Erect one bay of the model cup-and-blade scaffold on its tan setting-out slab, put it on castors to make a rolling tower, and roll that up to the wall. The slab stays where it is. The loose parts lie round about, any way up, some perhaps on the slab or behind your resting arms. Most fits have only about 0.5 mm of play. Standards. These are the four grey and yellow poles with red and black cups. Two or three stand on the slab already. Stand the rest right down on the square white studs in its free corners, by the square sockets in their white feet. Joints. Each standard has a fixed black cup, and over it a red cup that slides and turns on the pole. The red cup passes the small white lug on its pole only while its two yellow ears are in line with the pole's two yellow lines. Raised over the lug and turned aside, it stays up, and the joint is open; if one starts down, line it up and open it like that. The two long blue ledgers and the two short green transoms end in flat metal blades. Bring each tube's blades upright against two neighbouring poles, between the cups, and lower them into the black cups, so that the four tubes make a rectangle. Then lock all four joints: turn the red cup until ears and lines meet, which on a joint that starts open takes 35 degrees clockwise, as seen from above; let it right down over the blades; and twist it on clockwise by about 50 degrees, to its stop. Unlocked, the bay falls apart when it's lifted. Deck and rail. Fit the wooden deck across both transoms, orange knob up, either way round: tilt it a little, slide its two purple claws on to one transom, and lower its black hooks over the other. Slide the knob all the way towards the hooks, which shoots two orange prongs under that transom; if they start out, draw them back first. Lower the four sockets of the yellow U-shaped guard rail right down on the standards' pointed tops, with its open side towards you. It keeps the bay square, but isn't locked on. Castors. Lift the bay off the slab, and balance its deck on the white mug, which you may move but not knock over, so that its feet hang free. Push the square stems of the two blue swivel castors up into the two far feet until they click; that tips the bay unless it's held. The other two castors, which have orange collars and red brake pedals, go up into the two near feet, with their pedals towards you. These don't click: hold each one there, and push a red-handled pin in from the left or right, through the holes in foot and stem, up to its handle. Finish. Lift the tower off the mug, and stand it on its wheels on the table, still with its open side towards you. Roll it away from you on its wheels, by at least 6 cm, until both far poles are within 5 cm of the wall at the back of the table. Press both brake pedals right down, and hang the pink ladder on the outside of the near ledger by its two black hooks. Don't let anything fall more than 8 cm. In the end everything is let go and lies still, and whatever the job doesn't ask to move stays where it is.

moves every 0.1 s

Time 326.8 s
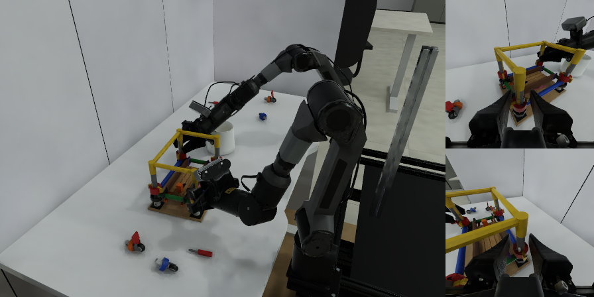C533 R467638460431533436432499573036 L483639415437534570574499568035

R498501502 L496499501
R499500502 L497499500
L497499500
hold
